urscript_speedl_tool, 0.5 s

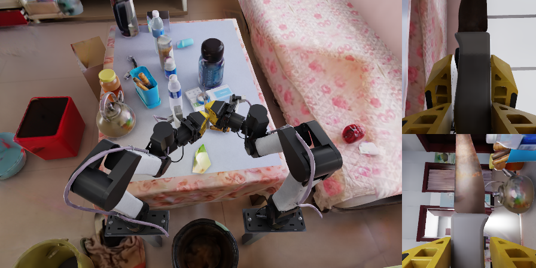R 40 659 514, -87 -1 48, 1 100 4, 31. L 29 660 471, 76 0 65, 1 -100 0, 31. Camera 907, 2 85 53, 100 -2 0

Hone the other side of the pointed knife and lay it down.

speedl(in_tool([0.007, -0.001, -0.014, 0.00, 0.00, -0.01]), a=5) # right
rq_move(115) # right
speedl(in_tool([0.006, -0.003, -0.011, 0.00, -0.01, 0.00]), a=5) # left
rq_move(255) # left
